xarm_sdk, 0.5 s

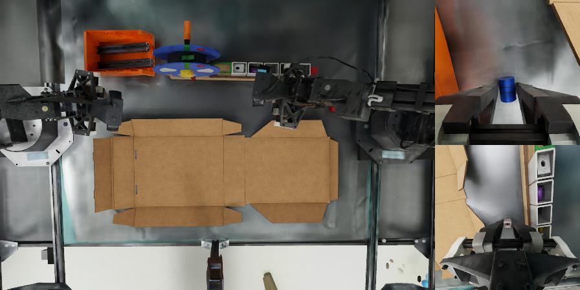R 68 -160 25, 5 25 -97, 99 -16 0, 19. L 64 295 20, 14 -17 -98, -98 14 -16, 19. Camera -22 5 864, -3 -1 -100, 0 -100 1
right.set_servo_cartesian([68.1, -160.4, 25.0, 179.8, -14.7, 80.7])
right.set_gripper_position(303)
left.set_servo_cartesian([63.8, 294.9, 20.3, -170.6, -8.2, -99.4])
left.set_gripper_position(299)

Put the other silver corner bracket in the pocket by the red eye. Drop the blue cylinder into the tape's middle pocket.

right.set_servo_cartesian([74.0, -166.2, 81.2, 179.5, -14.8, 82.8])
right.set_gripper_position(0)
left.set_servo_cartesian([48.8, 270.3, 80.7, -172.3, -9.0, -97.8])
left.set_gripper_position(0)
